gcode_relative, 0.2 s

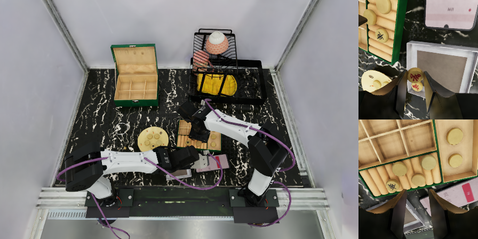R 246 -82 75, 30 -11 -95, -33 -95 0, 35. L 162 0 58, 45 -37 -81, -89 -13 -43, 25. Camera -163 -6 950, 51 1 -86, 0 -100 -1

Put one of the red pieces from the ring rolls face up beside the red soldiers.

T1 G91 G1 X0.3 Y0.2 Z0.4 A-0.1 B-0.1 C0.1 S34.8
T2 G91 G1 X0.2 Y0.0 Z0.3 A0.1 B-0.1 C0.1 S14.0
